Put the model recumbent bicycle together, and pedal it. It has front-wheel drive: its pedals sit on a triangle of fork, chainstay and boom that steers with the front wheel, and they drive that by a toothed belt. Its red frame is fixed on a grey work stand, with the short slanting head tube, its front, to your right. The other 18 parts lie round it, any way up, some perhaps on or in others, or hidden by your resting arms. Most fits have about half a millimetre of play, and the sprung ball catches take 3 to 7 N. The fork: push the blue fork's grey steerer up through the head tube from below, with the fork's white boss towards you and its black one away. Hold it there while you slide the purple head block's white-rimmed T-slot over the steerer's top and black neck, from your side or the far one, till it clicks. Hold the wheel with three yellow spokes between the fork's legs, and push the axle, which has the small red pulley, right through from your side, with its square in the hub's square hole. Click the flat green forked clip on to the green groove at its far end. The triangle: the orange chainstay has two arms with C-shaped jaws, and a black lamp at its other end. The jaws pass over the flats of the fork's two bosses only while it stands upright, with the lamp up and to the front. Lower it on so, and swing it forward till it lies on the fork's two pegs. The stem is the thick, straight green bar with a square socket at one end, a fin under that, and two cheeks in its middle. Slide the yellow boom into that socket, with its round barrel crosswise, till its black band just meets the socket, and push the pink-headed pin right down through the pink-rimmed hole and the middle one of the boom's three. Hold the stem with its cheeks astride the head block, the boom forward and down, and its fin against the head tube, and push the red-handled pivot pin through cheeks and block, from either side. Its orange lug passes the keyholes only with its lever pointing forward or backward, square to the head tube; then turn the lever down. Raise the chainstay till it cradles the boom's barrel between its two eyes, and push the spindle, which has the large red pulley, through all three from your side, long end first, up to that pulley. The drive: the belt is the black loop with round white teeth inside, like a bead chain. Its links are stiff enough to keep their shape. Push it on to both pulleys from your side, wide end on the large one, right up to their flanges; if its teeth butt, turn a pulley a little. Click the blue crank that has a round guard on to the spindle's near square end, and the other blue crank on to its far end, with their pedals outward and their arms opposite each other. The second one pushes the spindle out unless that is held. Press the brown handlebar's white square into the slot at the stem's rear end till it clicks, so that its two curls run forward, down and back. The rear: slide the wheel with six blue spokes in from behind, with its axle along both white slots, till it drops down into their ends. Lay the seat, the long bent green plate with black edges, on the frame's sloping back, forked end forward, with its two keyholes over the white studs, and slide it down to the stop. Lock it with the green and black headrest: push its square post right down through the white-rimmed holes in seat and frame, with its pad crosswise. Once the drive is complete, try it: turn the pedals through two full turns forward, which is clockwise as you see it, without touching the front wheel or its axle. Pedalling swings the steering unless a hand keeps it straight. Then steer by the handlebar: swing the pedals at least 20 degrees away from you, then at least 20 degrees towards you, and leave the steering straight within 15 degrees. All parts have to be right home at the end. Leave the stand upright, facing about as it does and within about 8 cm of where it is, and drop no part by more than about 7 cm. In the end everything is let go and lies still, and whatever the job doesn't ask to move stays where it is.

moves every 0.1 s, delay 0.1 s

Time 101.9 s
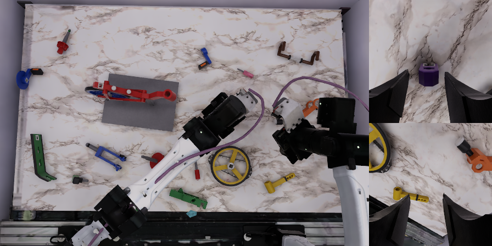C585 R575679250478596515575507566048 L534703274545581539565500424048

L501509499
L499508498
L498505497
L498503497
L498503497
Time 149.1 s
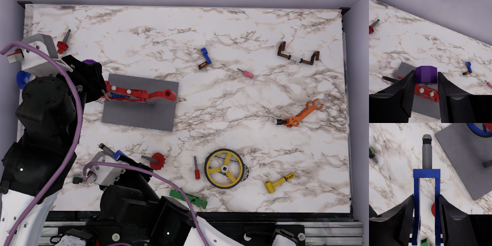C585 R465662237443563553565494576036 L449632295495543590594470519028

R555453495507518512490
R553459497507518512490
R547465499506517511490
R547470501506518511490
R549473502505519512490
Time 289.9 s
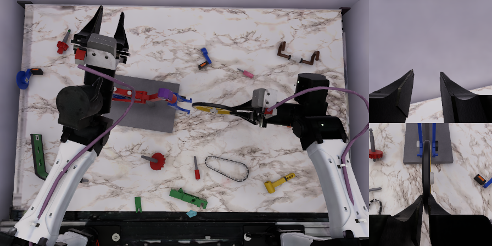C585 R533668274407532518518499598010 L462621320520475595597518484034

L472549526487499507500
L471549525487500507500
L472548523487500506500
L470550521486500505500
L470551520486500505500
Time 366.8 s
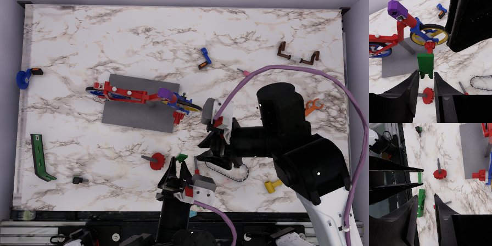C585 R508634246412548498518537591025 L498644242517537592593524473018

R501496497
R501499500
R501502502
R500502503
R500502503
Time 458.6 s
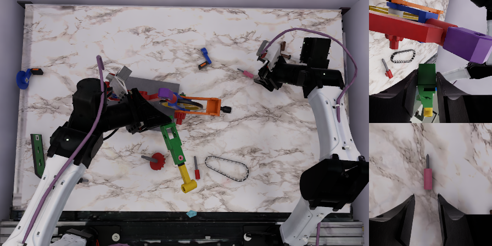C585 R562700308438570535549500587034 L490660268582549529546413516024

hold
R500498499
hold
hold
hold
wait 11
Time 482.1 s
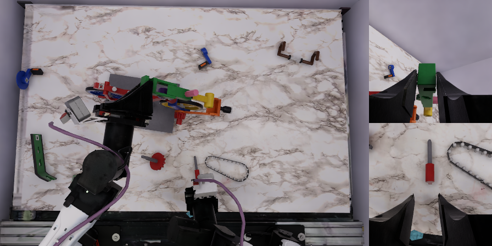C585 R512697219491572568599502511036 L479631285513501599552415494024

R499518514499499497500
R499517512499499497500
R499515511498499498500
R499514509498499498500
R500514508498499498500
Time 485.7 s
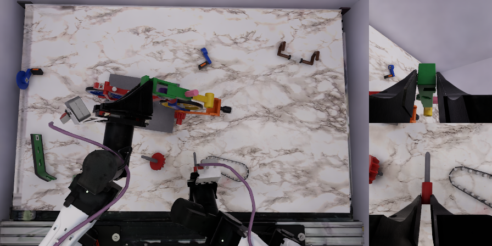C585 R510692230487570571599514505014 L479631285513501599552415494024

R471455521507506532490
R471453521508506533490
R471453520508507532490
R472453520508507532490
R473453520507507532490
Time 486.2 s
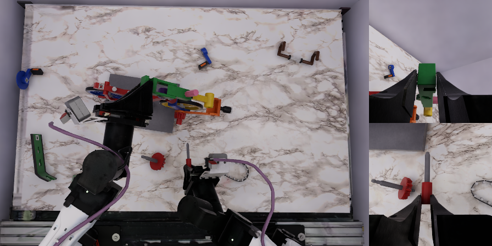C585 R504683236476560576592538499014 L479631285513501599552415494024

R473450521508507533490
R474447522508507534490
R473445521509506535490
R474443521509506535490
R474442521510506535490
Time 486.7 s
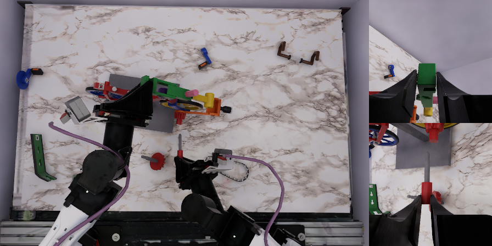C585 R497672244468546582576565493014 L479631285513501599552415494024

R474443521509506534490
R474444522509507534490
R475445522509507533490
R476447522509507533490
R481450522509507530490
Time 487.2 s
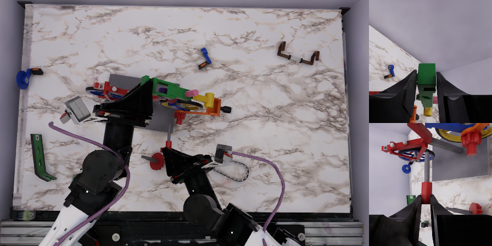C585 R490661250462530588552585493014 L479631285513501599552415494024

R485451522509507528490
R491459520507506522490
R495466518506504516490
R497472514505503512490
R498476510505501509490
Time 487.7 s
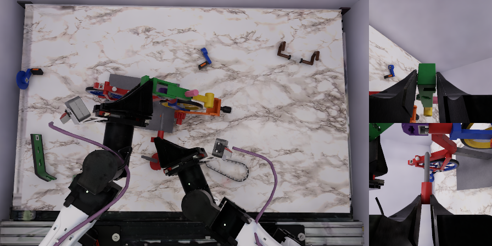C585 R487654256463520591536593494014 L479631285513501599552415494024

R496480505504500508490
R496481503504500507490
R495481502504500507490
R496482502504499506490
R496483502504499506490
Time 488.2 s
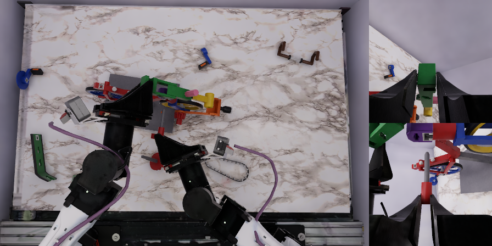C585 R487652257464517592533594495014 L479631285513501599552415494024

R497488501503499504490
R498493500
R499497500
hold
hold
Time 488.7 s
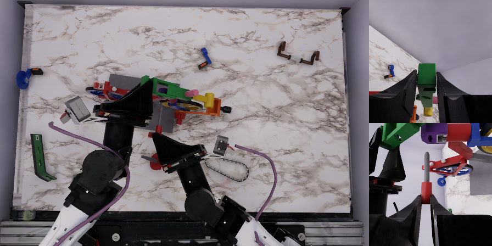C585 R486648258463513592529596498014 L479631285513501599552415494024

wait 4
R500502500
hold
hold
hold
R500502500
hold
R500502500
R500502500
R500502500
hold
hold
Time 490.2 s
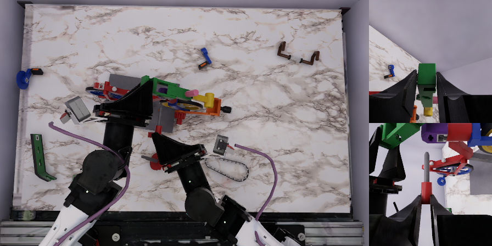C585 R486648258462513592529596498014 L479631285513501599552415494024

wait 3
L500502500
L500504499
L500507499499501500490
L500509500
L500511500
L500513500
L500511500
L500509500
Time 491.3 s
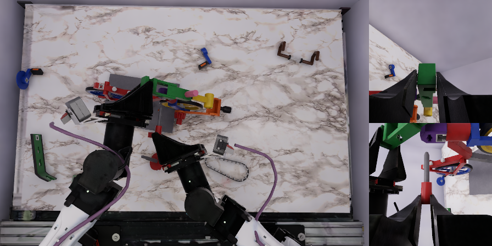C585 R486648258462514592529596498014 L479632284513501599552415494024

L500508500
L500507500
L500508500
L500507500
L501504500
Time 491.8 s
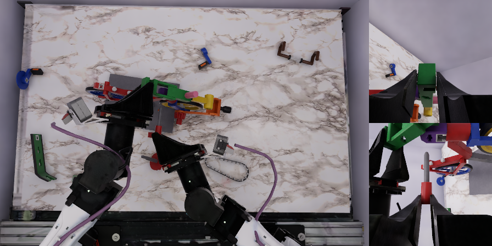C585 R486648258462514592529596498014 L479633284514502599552415494024

hold
hold
hold
hold
hold
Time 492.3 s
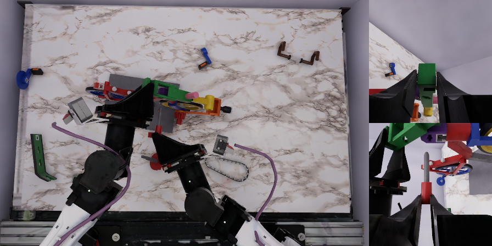C585 R486648258462514592529596498014 L479634284514502599552415494024

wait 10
L499503500
L499506501
L499508501
L500508501
L501508500
L501510500
L501510500
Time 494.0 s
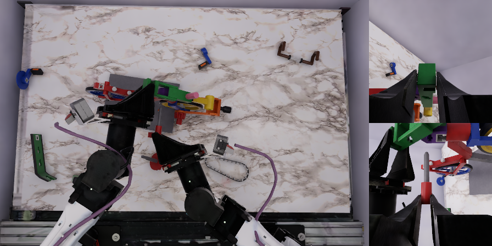C585 R486648258462514592529596498014 L479636284514501599551414493024

L501512500
L501513500
L500510500
L500509500501500500490
L501508500
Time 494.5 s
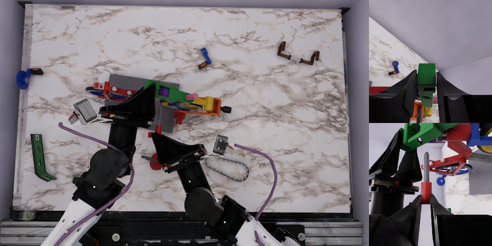C585 R486648258462514592529596498014 L479640284514502599552415494024

L501506500
L501505500
L501506500
L501505500
L501505500
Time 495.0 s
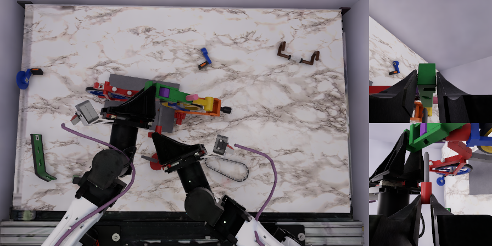C585 R486648258463514592529596498014 L479642284514501599551414493024

L501503500
L500503500
L500503500
L500502500
L500502500
L501502500
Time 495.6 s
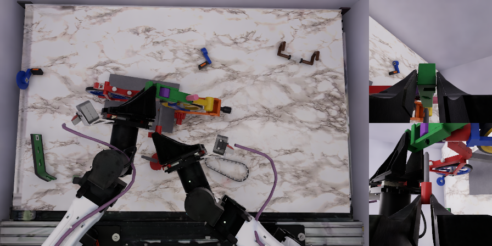C585 R486648258463514592529596498014 L480642284515501599551414493024

L501502500
hold
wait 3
R501502502498502500490
R501503505497504499490
R501503507497504499490
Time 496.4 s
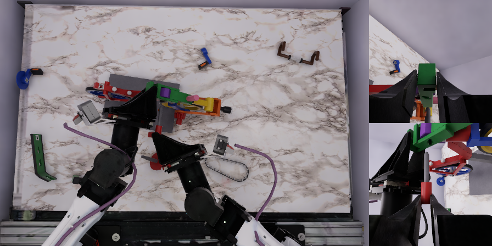C585 R486648258464514592529596497014 L480643284515501599551414493024

R501505507497504499490
R502506506497502499490
R503506506497502499490
R503504505
R502503503
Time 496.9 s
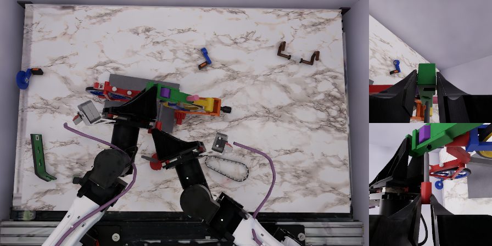C585 R486648261467516593531595495014 L480643284515501599551415493024

R501503501
R501504500
R501503500
R501503500
hold
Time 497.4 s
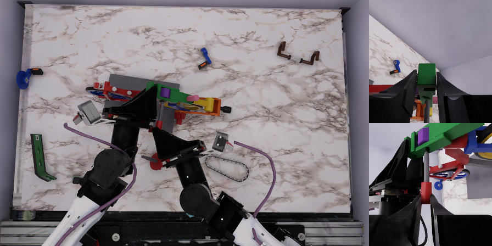C585 R486649261467517593531595494014 L480643284515501599551415493024

hold
hold
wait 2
R500500502501499500490
R500500504
R500499506
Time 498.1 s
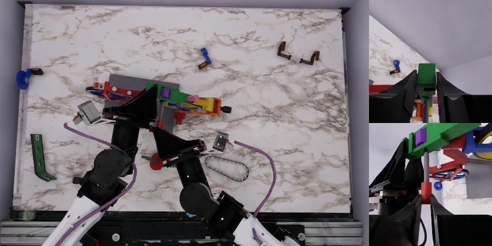C585 R487649261467517593531595493014 L480643284515501599551415493024

R498499506501498501490
R498498507
R499497509
R500498509
R500499508
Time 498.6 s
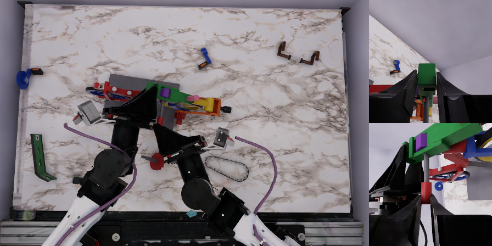C585 R487649263466517593530595493014 L480643284515501599551415493024

R500499508
R500500508
R500500510
R500500511
R500500511
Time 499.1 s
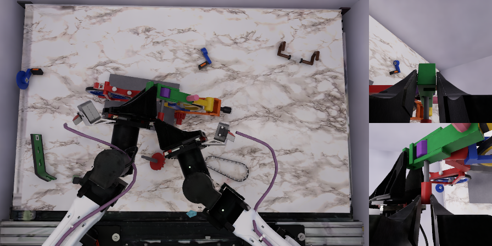C585 R487649267466517593529596493014 L480643284515501599551414493024

R500500510
R500500510
R500500510
R500500511
R500500511
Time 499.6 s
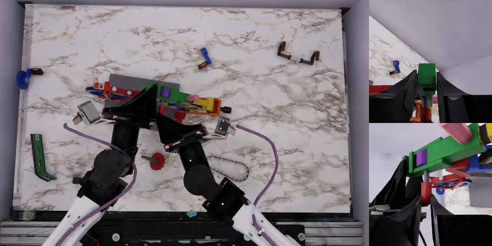C585 R487649270467517593528596493014 L480643284515501599551414493024

R500500511
R500500500500500500490
hold
hold
hold
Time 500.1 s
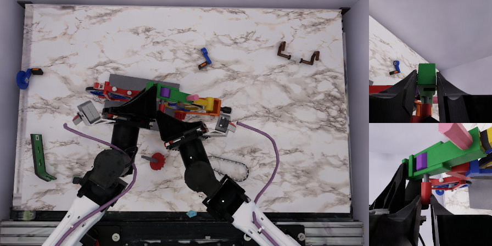C585 R488649271466517593529596493014 L480643284514501599551414493024

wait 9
R499500499500500502490
R496500497500499504490
R495500496501499506490
R496500497501499508490
R496499497502499511490
R496499498501498509490
R496499499501498507490
R496499499500498500490
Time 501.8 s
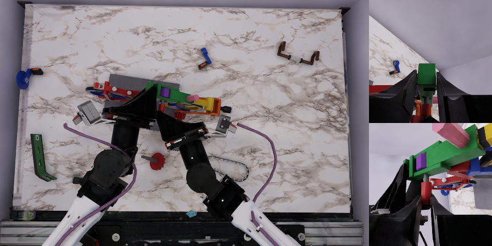C585 R488649271466514593522597494014 L480643284515501599551414493024

R495499498499498496490
R495500499499498491490
R496500499498498486490
R500500500500500500490
R500500500500500500490
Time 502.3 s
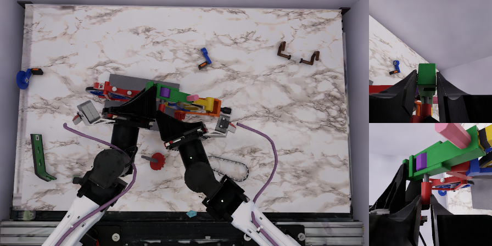C585 R487649271467517593528596492014 L480643285514501599551414493024

R500500499
hold
hold
hold
hold
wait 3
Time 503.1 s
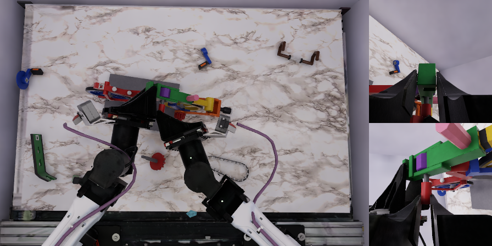C585 R488649271467516593527596493014 L480643284515501599551414493024

hold
hold
hold
R499500499500498495490
R498501499500497491490 L499500499
R498501500500497488490
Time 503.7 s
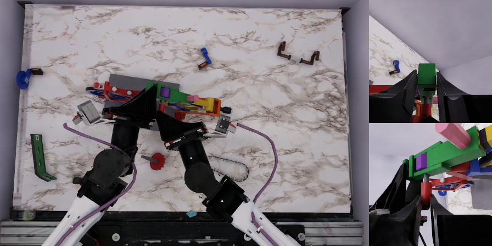C585 R488649271467516593526596493014 L480643284515501599551414493024

R498501501499497486490
R498500501499498485490 L499500498
R498500501498498486490
R499500500499498490490
R499500501499498493490
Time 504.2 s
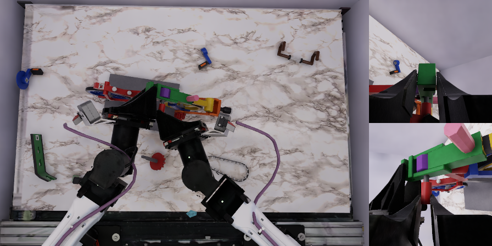C585 R488649271468520593535593492014 L480643284515501599552415493024

R499501501500498498490
R498501501501498501490
R497501500501498504490
R495501499501497507490
R496500499501497508490
R496499499501497508490
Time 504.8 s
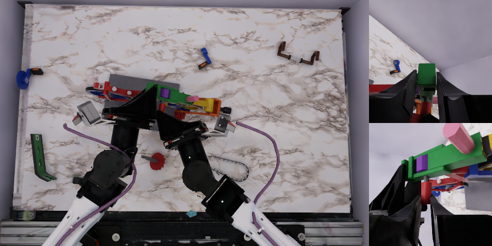C585 R488649271467517593531595493014 L480643284515501599552415493024

R496499499500497503490
R496500499500497499490
R496500500500497498490
R496500500500497498490
R496500500500497498490
R496500500500497498490
R496500500500497498490
R496500500500497498490
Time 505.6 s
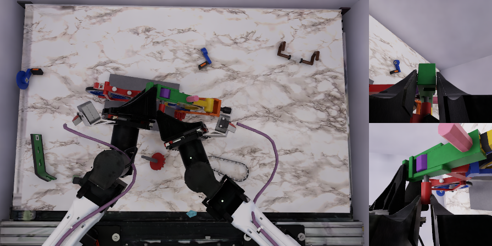C585 R488649271467516593528596494014 L480643284515501599552415493024

R497500500500498498490
R497500500
R497500500
R497500499
R497500499
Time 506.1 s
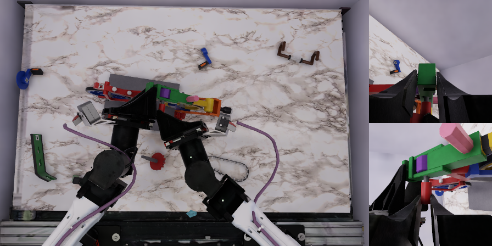C585 R488649271466517593530595494014 L480643284515501599552415493024

R498500499
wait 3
R500500502 L500501500
R501500504 L501501500
R501500505
R499500504
R499500504
R499500504
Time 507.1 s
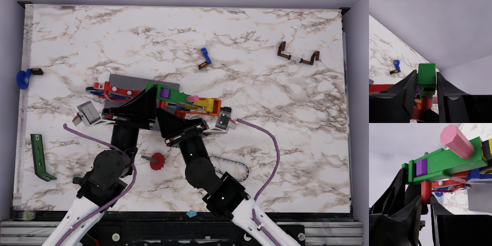C585 R488649273466517593530595494014 L480643284515501599552415493024

R499500503
R499500502
R499500502
R499500503
R499500502
R499500502
R500500500 L500500500
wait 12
R501500500500500500490
R501500499500501499490
L500501501
hold
R503500501 L500501501500500499516
R503500501 L500501501500500499516
R503500501 L500501501500500499515
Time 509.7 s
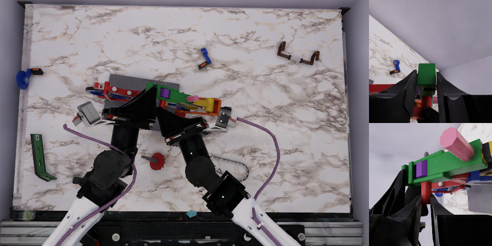C585 R488649273466517593530595494014 L480643284515501599551414493038

R503500500
R503500501 L500501502
R503500501 L500502502
R502500500 L500502502
L499502494
L498502486
L492502472
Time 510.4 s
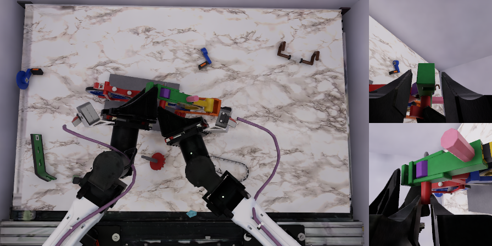C585 R488649273466517593531595494014 L479643283515501599551414493039

L487497462500500500500
L488495469
L478498476
L471506482498499502500
L469515485496499504500
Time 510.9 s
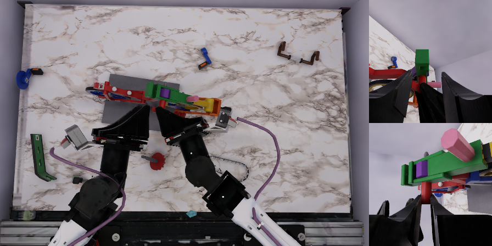C585 R488649273466517593531595494014 L473640271515497599549413490039

L465512484496500504500
L468508483497502503500
L471512483496503504500
R501500500500500497490 L475513484495503504500
R501500500499500494490 L483514487495504504500
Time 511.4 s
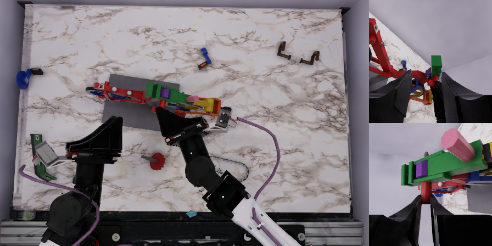C585 R488649273466517593531595494014 L458638265511495599549413490039

R501500500499500492490 L487516490494504504500
R501500500499500492490 L490517492494504504500
R501500499499500493490 L493516494494504504500
R501500499500500493490 L495515495495504503500
R501500499500500494490 L495514495495503503500
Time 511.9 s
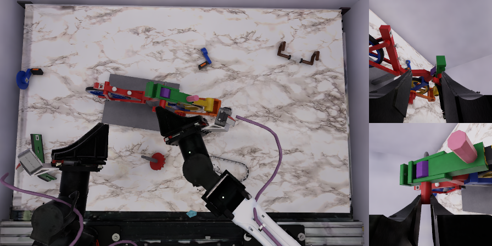C585 R488649273467521592538592493014 L453639262512496599550414491039

R501500499500500495490 L495514495495503503500
R501500499499500488490 L497512497495502503500
R501500499498501482490 L500512498496502502500
R501501499498501476490 L502512500496502502500
R500501500498501474490 L502512501496502502500
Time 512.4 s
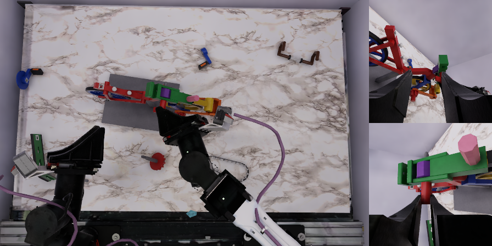C585 R488649273469527591550586491014 L450640261513497599550414491039

R500501500498501473490 L502510501496502502500
R500501500498501473490 L502510501496502502500
R501501500499501473490 L501509501497501502500
R501502500499501473490 L501507501497501502500
R501501500499501473490 L500505501
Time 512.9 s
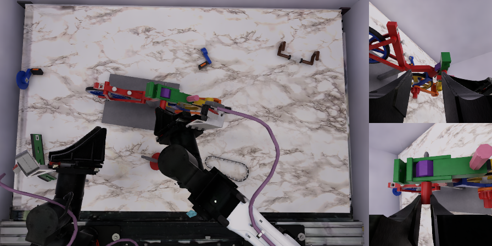C585 R488649273480540589577563488014 L451641260515499599550414492039

R501501501498501472490 L500504501
R501501500498501472490
R501502500499501472490
R501502500499501473490 L500497501
R501501500499500473490 L500497500
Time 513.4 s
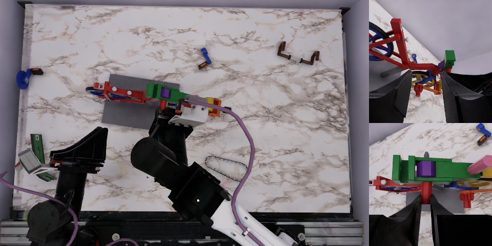C585 R488649273495548587593534487014 L451643260515502599552415494039

R501501499499501472490 L500497500
R501501499499501472490 L500496500
R501501499500501480490 L500496500
R501501499501501488490 L500496500
R501501499501501495490 L500496500
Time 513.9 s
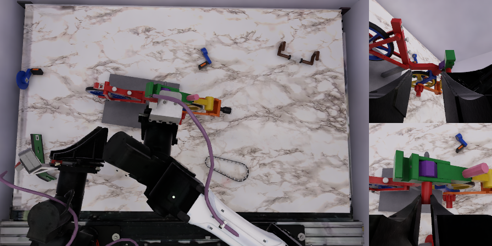C585 R488649273507551586599507488014 L451644261515502599552415494039

R500501499501501497490 L500496500
R500501499501501497490 L500496500
R500501500501501497490 L500496500
R500501500501501498490 L500496500
L500496500
